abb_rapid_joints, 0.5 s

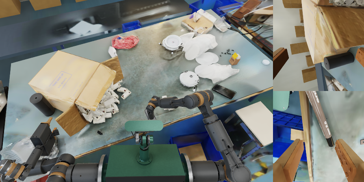R joints 47 110 116 72 -40 45 -52, 372 -84 43, 5 -12 -99, 94 34 0, 34. L joints -87 -11 -26 -144 76 -97 -134, 250 497 368, 94 0 -35, -35 1 -94, 72. Camera -121 19 1216, 57 1 -82, -1 -100 -2
T_ROB_R: MoveAbsJ [47.0,110.0,116.4,71.6,-39.6,44.6,-51.9], vmax, fine, tool0;
T_ROB_R: g_MoveTo 33.7;
T_ROB_L: MoveAbsJ [-87.4,-11.1,-26.1,-144.0,76.0,-97.3,-133.6], vmax, fine, tool0;
T_ROB_L: g_MoveTo 72.0;

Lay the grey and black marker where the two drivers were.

T_ROB_R: MoveAbsJ [44.1,113.4,122.8,70.2,-50.6,46.3,-62.1], vmax, fine, tool0;
T_ROB_R: g_MoveTo 33.6;
